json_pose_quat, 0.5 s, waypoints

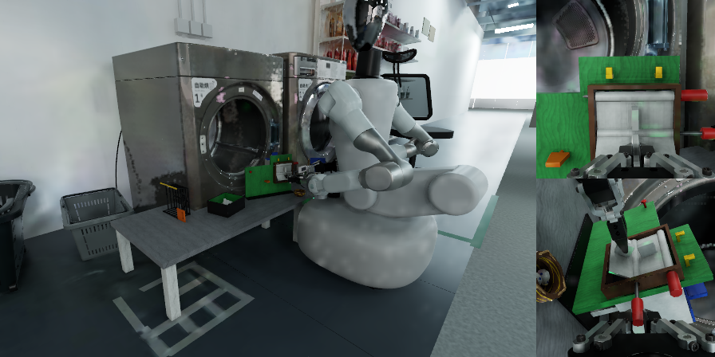R 329 -22 357, 80 57 -20, 32 -13 94, 14. L 341 86 350, 94 -33 -12, -34 -94 0, 8. Camera -569 1156 758, 67 -68 -29, -71 -70 1
{"right": {"position": [0.329, -0.022, 0.357], "rotation": [0.204, 0.452, 0.629, 0.599], "gripper": 0.014}, "left": {"position": [0.341, 0.086, 0.350], "rotation": [0.114, 0.737, -0.127, 0.654], "gripper": 0.008}}

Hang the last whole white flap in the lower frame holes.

{"right": {"position": [0.331, -0.007, 0.355], "rotation": [0.199, 0.452, 0.630, 0.599], "gripper": 0.000}, "left": {"rotation": [0.115, 0.737, -0.127, 0.654], "gripper": 0.000}}
